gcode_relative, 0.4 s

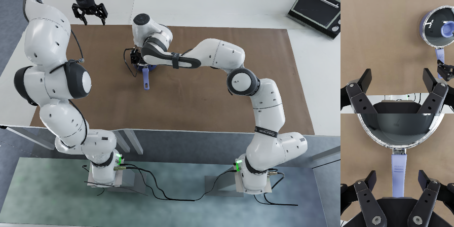R 484 212 131, 8 10 -99, 16 -98 -9, 79. L 562 437 343, -3 -3 -100, 0 -100 3, 88. Camera -245 23 1077, 42 3 -91, 5 -100 -1

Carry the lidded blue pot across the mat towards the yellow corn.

T1 G91 G1 X1.4 Y1.5 Z-13.3 A0.1 B0.0 C0.1 S79.2
